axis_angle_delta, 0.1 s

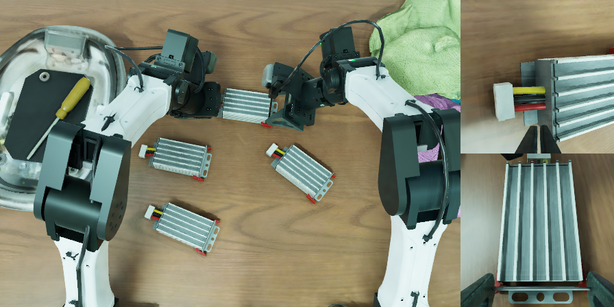R 442 -70 32, 10 69 -72, 99 -16 -1, 64. L 437 54 38, 22 -45 -87, -17 -89 42, 3. Camera 30 27 906, 33 -1 -94, 0 -100 1

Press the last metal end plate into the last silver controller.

right gripper: 6.0
left position: 1.0 -0.3 1.2; rotation: -0.34 -0.94 -0.03 3.2; gripper: 0.4
